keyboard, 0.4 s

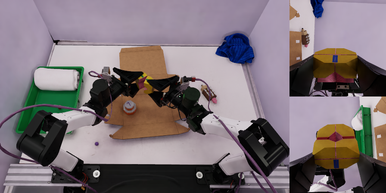R 25 721 486, -67 4 74, 0 100 -6, 72. L -24 722 528, 65 3 76, 0 -100 4, 72. Camera 943, 0 85 52, 100 0 0

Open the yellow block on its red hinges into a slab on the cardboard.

R> d8 w6 q16 x40 L> d6 f1 w8 k1 e16 x41
